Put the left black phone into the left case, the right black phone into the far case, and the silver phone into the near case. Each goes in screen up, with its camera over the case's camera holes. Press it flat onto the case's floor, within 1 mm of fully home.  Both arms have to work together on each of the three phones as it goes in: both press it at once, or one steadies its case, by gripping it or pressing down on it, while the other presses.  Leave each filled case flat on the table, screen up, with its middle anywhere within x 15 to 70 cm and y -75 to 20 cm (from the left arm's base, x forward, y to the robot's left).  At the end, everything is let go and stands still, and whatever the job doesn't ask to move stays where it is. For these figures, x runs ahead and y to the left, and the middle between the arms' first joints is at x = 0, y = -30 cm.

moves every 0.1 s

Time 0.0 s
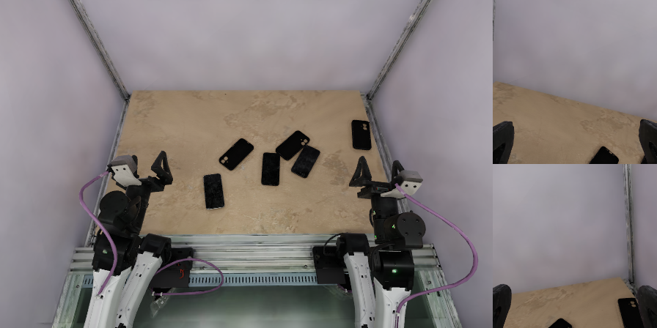C560 R584645340507483598598518496088 L433654349507501600594467494088

R503508510495502500500 L511508505495500502500
R504508510496501500500 L511508505495500502500
R505508509496500500500 L509507504496500501500
R509514514493500500500 L505510507494495502500
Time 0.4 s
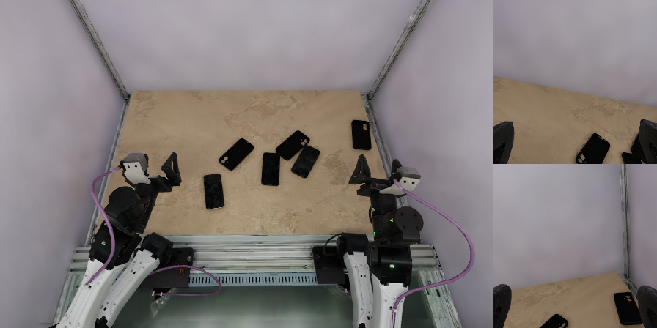C560 R585648342509487599598518493088 L440656351515506599594468488088

R510517520490498500460 L508513510491492503500
R507524529486493500460 L524521514487496504500
R494528537485483501460 L529525516484496505500
R488520528490484500478 L512512511490493502500
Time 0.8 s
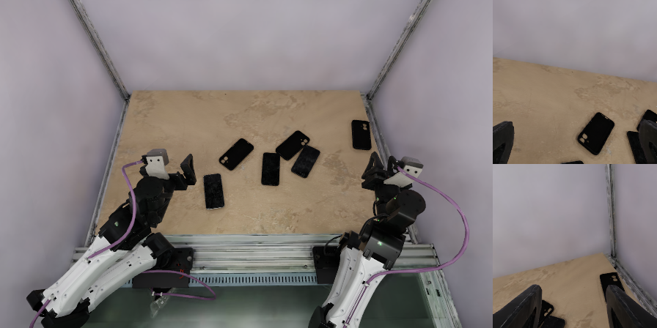C560 R593657350515504599597520485039 L450667355514523596597476492088

R497515524492491497483 L509505510492492500500
R502512523492494495494 L514501510492494498500
R508515528490496495500 L524505512489496499500
R509512523492498495500 L522505510491498499500
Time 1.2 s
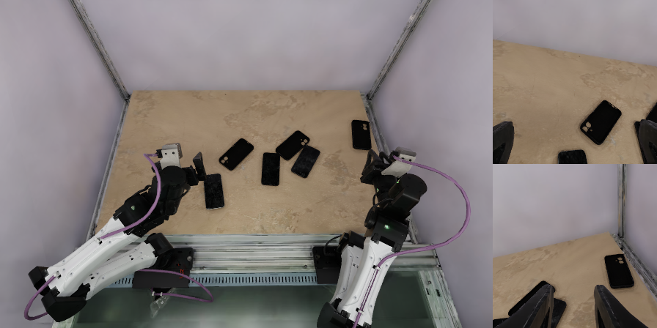C560 R594663357509516598597520488028 L454671359509533594598478498088

R510509523493498494500 L522509510490498500500
R511505523494498493500 L522508509490499499500
R514507528493498493500 L528506512489499498500
R511502524495499494500 L524502510491500498500
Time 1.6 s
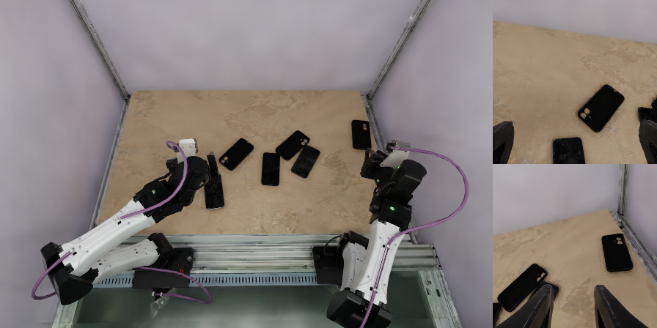C560 R598675366507534594597520486028 L463679364505547588599485502088

R511498524496499493500 L527509509489501499500
R512493525497499491500 L528510508488502498500
R515493530496498491500 L534507511488502497500
R513491526498498492500 L529505509490502497500
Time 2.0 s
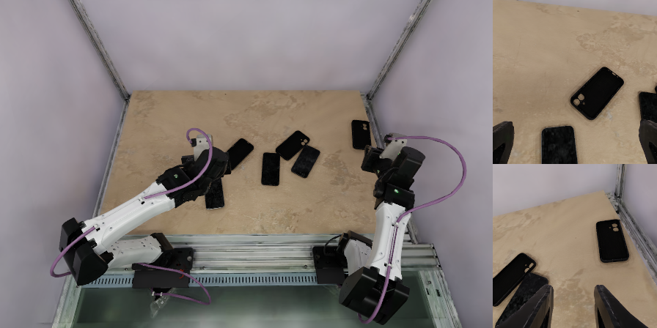C560 R602681373507546589597517484028 L472686368504559580599489503088

R514498527496498493500 L529509508489502498500
R513498527495498493500 L530508508488502499500
R515496532495498492500 L537509512486503499500
R512494528496498493500 L530507509489502499500
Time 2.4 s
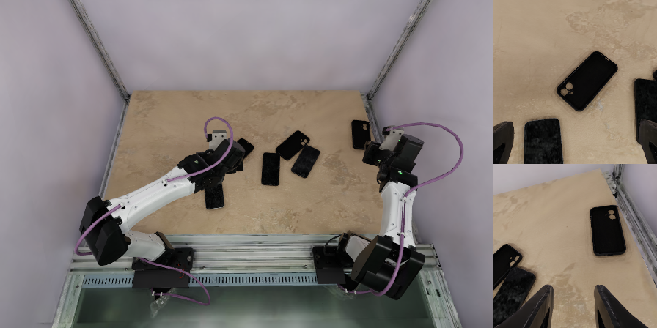C560 R605687379506555583597515483028 L479691371504568573600491502088

R513499527495498493500 L528510508488503499500
R514500528494498494500 L528510508487502499500
R517503534492497494500 L535511512485503499500
R512503526493498495500 L529509509488502499500
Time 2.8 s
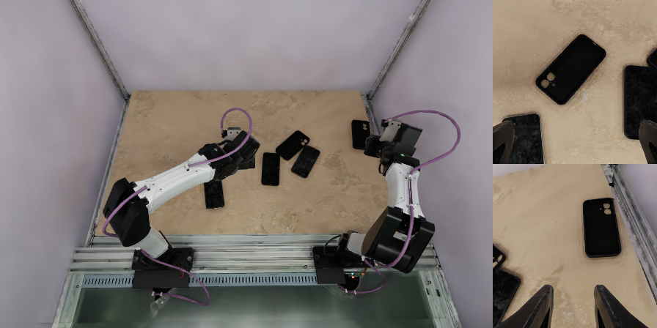C560 R611694389507565576598511482028 L491698375505579562600494499088

R511506525492497495500 L526512507487502500500
R511506525491497495500 L526511507486502500500
R515507532490497495500 L533511512484503500500
R512506526492498496500 L525510510487502500500
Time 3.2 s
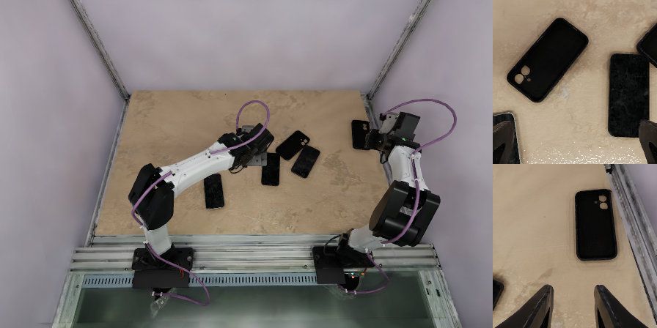C560 R615700397507573568598508481028 L501704379506586551600495496088

R511509523490498497500 L521513508486502501500
R511508524489497497500 L520513508485502501500
R514509532488497497500 L528512513483502501500
R510509524491497497500 L521510510486502501500
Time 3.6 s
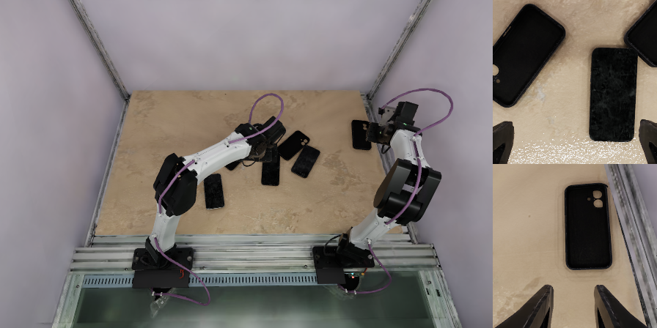C560 R619706405506581558598506481028 L511710384506592539600495494088

R509513521489497497500 L519514506485503502500
R509512521488497497500 L517514503483503503500
R513509529488497497500 L524511509483504502500
R510509523489497498500 L518511507485504502500
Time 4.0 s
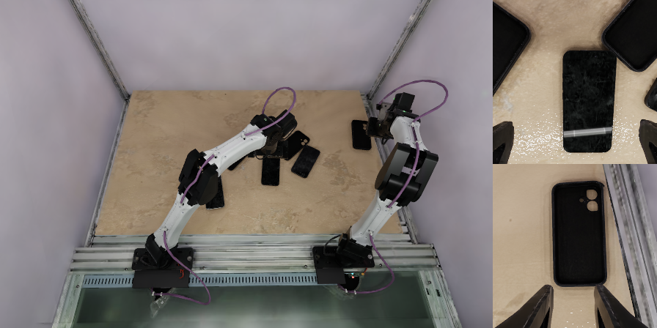C560 R623712413507587549598503481028 L521716388508596528600494493088

R506511515489497499500 L501508497488503503500
R504507510490497499500 L488500490491502504500
R504503512492497498500 L487490491495501502500
R503502512493497498500 L491487496
